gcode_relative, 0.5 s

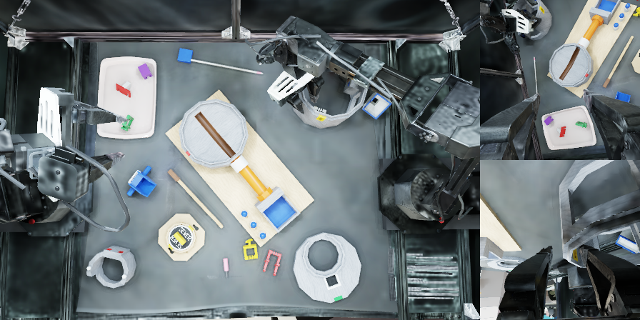R 217 -171 99, -38 -33 -87, 65 -76 0, 33. L 93 190 347, 20 -65 -73, -88 21 -42, 52. Camera 7 6 846, 10 -2 -99, 0 -100 2

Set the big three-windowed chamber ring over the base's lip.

T1 G91 G1 X-3.2 Y-3.2 Z-7.5 A0.0 B0.0 C0.0 S32.3
T2 G91 G1 X0.0 Y0.0 Z0.0 A0.0 B0.0 C0.0 S52.8
